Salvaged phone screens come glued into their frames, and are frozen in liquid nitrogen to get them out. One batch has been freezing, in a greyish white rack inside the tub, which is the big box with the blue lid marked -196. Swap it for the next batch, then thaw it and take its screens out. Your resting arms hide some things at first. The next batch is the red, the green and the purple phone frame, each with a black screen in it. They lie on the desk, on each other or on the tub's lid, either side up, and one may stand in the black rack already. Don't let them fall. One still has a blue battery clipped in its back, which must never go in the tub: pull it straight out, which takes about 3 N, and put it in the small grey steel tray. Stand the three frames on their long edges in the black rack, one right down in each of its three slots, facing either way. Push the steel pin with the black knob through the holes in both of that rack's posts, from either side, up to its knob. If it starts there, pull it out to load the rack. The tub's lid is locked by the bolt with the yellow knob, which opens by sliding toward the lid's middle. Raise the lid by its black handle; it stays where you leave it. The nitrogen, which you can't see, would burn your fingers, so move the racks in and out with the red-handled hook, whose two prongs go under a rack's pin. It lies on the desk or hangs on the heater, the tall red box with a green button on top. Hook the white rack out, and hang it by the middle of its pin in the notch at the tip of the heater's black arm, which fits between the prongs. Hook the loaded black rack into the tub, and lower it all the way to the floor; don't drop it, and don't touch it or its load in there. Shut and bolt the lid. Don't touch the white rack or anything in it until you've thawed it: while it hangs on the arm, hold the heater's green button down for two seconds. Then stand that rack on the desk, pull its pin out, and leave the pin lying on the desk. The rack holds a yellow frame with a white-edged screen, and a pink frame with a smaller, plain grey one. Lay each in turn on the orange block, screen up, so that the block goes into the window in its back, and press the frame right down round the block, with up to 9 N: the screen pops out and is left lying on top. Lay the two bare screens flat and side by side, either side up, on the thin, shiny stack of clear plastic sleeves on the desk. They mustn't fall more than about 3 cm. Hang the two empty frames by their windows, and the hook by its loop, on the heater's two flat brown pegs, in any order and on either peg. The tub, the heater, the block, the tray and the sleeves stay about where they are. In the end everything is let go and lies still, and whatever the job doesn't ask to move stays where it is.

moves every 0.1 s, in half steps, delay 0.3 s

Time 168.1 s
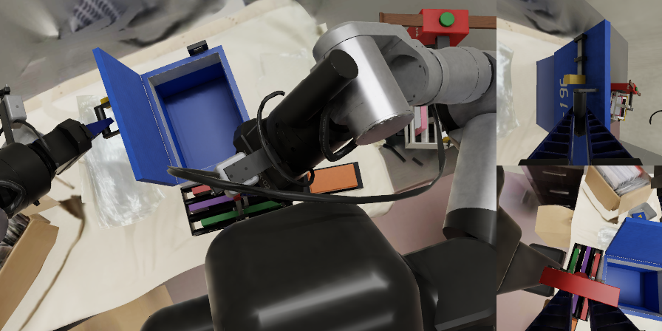C580 R494690273447578466446500584019e583665302 L441709305546562563563427525016e397681200

R500496545500530500490
R500496547500534500490
R496494545500536500490
R493494542500536500490
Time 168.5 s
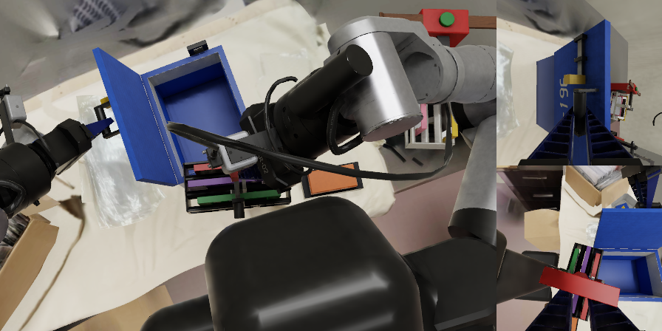C580 R494689281442578476463501593019e587663301 L441709305546562563563427525016e397681200

R490496539502534501490
R487496534502534501490
R485496529502534501490
R481496527503534499490
